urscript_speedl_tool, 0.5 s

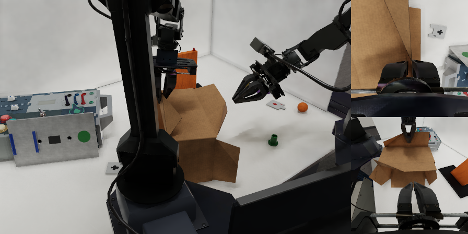R 175 429 730, -81 57 -14, -16 2 99, 0. L -34 399 681, -12 99 -4, -98 -12 -15, 2. Camera 586, 0 56 83, 100 0 0

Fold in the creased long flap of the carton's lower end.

speedl(in_tool([0.048, 0.018, -0.016, 0.00, -0.01, 0.00]), a=5) # right
rq_move(255) # right
speedl(in_tool([0.000, 0.000, 0.000, 0.00, 0.00, 0.00]), a=5) # left
rq_move(255) # left
